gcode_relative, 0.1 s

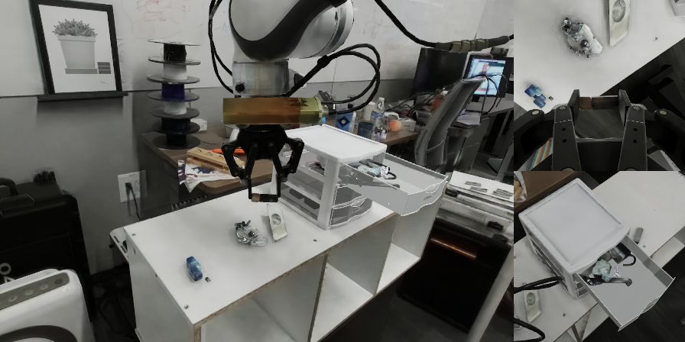R 644 186 135, -13 -4 -99, -57 -82 11, 46. Camera 272 515 393, 70 -59 -40, -61 -79 7

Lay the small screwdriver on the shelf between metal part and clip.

G91 G1 X2.5 Y10.4 Z-9.9 A0.0 B0.0 C2.8 S5.6
